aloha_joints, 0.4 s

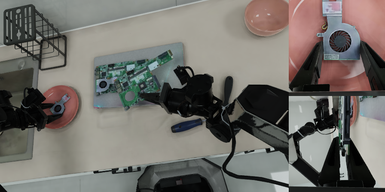R joints 37 126 -47 -72 26 78, 367 33 131, 42 89 -17, -10 -15 -98, 5. L joints 20 130 -81 20 -37 68, 430 389 18, 34 -46 -82, -80 -60 1, 50. Camera 143 -42 720, 36 12 -93, -15 -97 -18
[0.340, 2.272, -1.412, 0.347, -0.652, 1.187, 0.48, 0.643, 2.193, -0.822, -1.252, 0.457, 1.370, 0.04]

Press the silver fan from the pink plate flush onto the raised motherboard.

[0.320, 2.172, -1.499, 0.537, -0.652, 1.188, 0.09, 0.643, 2.193, -0.822, -1.252, 0.457, 1.370, 0.00]
